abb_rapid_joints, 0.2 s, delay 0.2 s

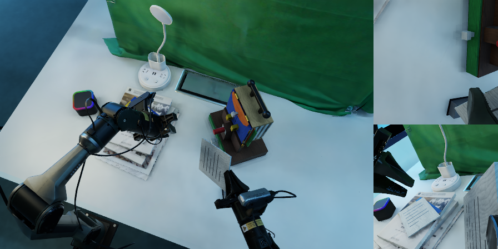R joints 47 67 -23 12 -33 13, 265 -57 239, 76 63 -13, 55 -74 -39, 4. L joints -17 82 -73 -21 58 -42, 335 154 224, 35 -42 -84, 49 -69 54, 21. Camera 31 -19 1020, 39 15 -91, 35 -94 0
T_ROB_R: MoveAbsJ [46.7,67.4,-23.5,12.4,-33.5,13.1], vmax, fine, tool0;
T_ROB_R: g_MoveTo 3.8;
T_ROB_L: MoveAbsJ [-16.8,82.3,-73.0,-20.9,57.5,-41.5], vmax, fine, tool0;
T_ROB_L: g_MoveTo 21.2;

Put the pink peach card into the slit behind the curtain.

T_ROB_R: MoveAbsJ [43.5,60.2,-22.3,20.0,-24.3,24.3], vmax, fine, tool0;
T_ROB_R: g_MoveTo 0.0;
T_ROB_L: MoveAbsJ [-12.0,86.8,-76.0,-21.6,58.2,-28.7], vmax, fine, tool0;
T_ROB_L: g_MoveTo 19.9;
